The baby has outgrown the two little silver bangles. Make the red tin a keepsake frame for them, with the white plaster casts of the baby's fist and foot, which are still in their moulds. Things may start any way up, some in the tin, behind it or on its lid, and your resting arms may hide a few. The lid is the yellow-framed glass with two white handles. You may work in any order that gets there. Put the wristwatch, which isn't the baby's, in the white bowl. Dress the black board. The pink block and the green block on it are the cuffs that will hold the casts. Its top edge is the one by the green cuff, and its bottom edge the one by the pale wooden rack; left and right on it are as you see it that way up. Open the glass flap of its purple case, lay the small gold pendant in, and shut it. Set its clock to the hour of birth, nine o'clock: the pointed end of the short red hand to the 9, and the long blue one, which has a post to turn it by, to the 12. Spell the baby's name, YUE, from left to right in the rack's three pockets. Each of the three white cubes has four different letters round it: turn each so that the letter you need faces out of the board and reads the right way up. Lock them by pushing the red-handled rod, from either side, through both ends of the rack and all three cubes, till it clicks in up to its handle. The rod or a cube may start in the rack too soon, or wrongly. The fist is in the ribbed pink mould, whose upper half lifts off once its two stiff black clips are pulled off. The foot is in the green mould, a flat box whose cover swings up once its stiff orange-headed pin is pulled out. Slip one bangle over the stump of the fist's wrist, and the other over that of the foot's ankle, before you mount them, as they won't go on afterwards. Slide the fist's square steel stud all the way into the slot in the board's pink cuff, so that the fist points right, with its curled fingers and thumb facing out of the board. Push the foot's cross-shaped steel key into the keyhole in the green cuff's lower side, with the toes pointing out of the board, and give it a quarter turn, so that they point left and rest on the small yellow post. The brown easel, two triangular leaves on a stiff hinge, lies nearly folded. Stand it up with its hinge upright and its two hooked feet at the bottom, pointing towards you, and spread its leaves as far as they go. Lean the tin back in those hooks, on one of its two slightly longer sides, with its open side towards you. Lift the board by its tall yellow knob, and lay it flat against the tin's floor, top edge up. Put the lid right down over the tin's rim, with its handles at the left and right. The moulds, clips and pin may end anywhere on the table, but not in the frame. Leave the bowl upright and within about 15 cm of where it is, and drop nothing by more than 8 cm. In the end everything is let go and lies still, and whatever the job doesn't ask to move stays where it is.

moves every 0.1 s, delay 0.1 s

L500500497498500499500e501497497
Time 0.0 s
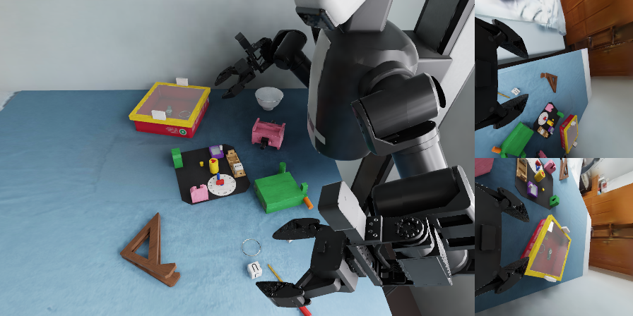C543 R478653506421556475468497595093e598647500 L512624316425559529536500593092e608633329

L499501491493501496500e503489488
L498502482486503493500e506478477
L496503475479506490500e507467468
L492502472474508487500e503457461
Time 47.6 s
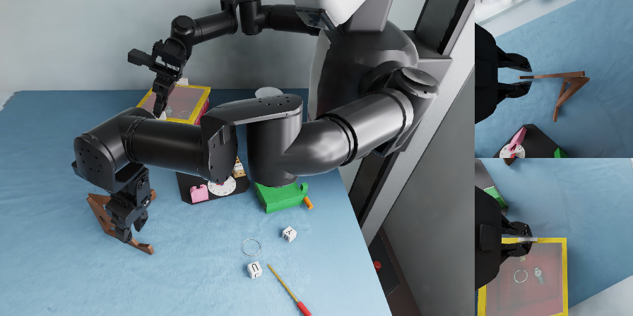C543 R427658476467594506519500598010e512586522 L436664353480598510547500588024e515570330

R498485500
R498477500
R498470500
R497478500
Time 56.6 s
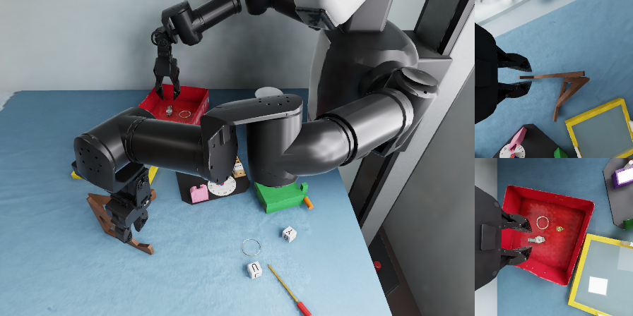C543 R430662511489599505401490488037e516572529 L436664353480598510547500588024e515570330

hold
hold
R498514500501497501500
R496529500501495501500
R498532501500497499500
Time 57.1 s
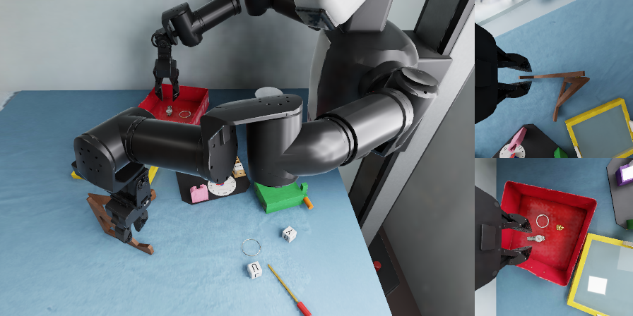C543 R429666510488599505402488485037e515573528 L436664353481598510547500588024e515570330

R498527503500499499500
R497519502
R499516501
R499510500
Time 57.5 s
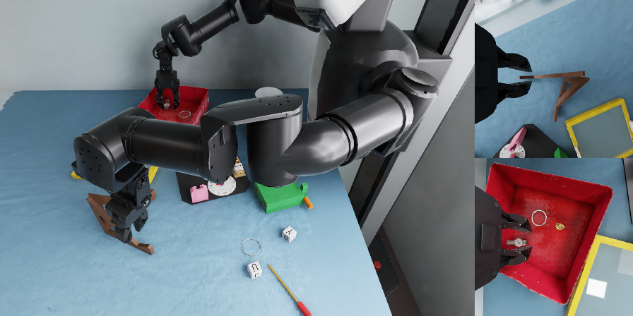C543 R428676511488599505402489483037e513578525 L436664353481598510547500588024e515570330

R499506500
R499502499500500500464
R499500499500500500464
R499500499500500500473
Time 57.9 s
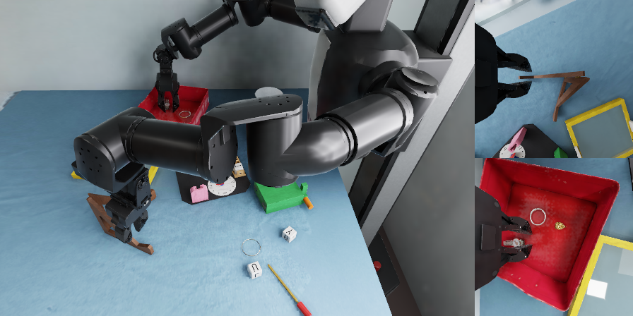C543 R428678511489599505402490483018e513580524 L436664353481598510547500588024e515570330

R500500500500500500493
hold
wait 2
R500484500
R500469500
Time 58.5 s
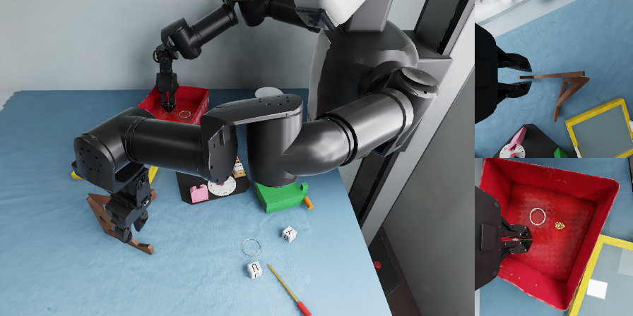C543 R428677511489599506402490483000e513579525 L436664353481598510547500588024e515570330

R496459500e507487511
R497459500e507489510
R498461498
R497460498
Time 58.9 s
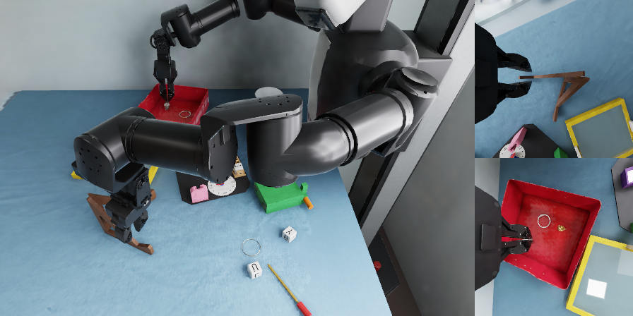C543 R429663512490599506402491483000e515574528 L436664353481598510547500588024e515570330

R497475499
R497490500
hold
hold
